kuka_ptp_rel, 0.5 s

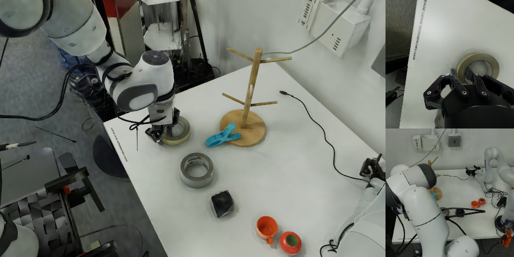R joints 37 39 -12 -124 25 161 73, 502 197 18, 0 0 -100, 93 36 0, 46. Camera 288 -407 865, 29 55 -78, 88 -47 0

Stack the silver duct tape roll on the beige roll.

PTP_REL {A1 -1.96, A2 -8.28, A3 -3.11, A4 -2.64, A5 -4.76, A6 -5.65, A7 -6.52}
GRIP(45.9)
